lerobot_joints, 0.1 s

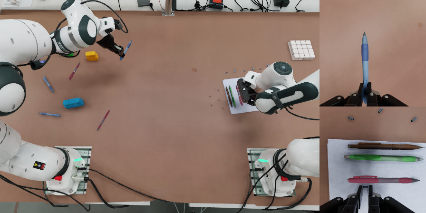R joints -12 7 23 -162 -16 169 -73, 349 -435 20, 0 0 -100, 99 16 0, 15. L joints -14 14 -5 -121 -32 138 35, 540 255 170, -1 -40 -92, -52 -78 35, 10. Camera -38 56 1038, 32 0 -95, 0 -100 0
{"right_j1.pos": -12.3, "right_j2.pos": 7.2, "right_j3.pos": 22.9, "right_j4.pos": -162.0, "right_j5.pos": -16.2, "right_j6.pos": 169.2, "right_j7.pos": -73.4, "right_grip.pos": 17, "left_j1.pos": -14.3, "left_j2.pos": 13.9, "left_j3.pos": -5.3, "left_j4.pos": -121.3, "left_j5.pos": -32.1, "left_j6.pos": 138.1, "left_j7.pos": 35.0, "left_grip.pos": 11}

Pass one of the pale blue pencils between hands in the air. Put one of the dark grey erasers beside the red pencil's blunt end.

{"right_j1.pos": -14.0, "right_j2.pos": 4.8, "right_j3.pos": 25.9, "right_j4.pos": -162.6, "right_j5.pos": -11.3, "right_j6.pos": 167.6, "right_j7.pos": -76.5, "right_grip.pos": 18, "left_j1.pos": -14.2, "left_j2.pos": 13.7, "left_j3.pos": -5.9, "left_j4.pos": -121.9, "left_j5.pos": -34.2, "left_j6.pos": 138.4, "left_j7.pos": 35.7, "left_grip.pos": 0}
